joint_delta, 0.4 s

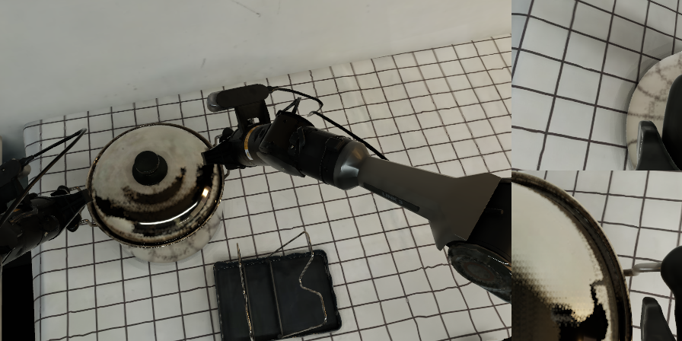R joints 42 115 -90 -16 37 45, 412 12 140, 50 23 -84, 15 -97 -18, 27. L joints 9 86 -49 -37 30 22, 367 288 139, 54 -21 -81, 15 -93 34, 26. Camera 17 67 835, 44 -10 -89, -22 -98 0

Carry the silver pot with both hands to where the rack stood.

R493499500504513495515 L495501501483488507516
